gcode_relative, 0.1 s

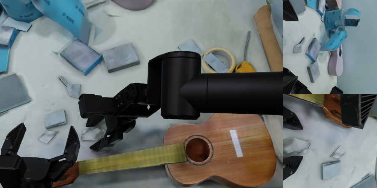R 374 156 12, -11 59 -80, 98 18 0, 59. L 370 233 140, 95 -12 -29, -13 -99 0, 108. Camera 133 39 781, 42 -3 -91, -6 -100 0

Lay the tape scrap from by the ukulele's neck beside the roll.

T1 G91 G1 X0.0 Y0.2 Z-1.5 A0.0 B0.0 C0.0 S60.2
